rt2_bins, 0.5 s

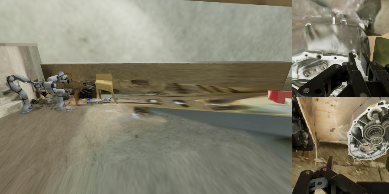R 352 -363 418, 51 -1 -86, 1 100 -1, 88. L 230 63 188, 6 3 -100, 0 100 3, 17. Camera -2819 -1555 1229, 92 -17 -36, -19 -98 0

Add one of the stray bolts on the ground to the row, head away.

0 128 128 128 128 128 128 0 180 221 146 124 134 131 205
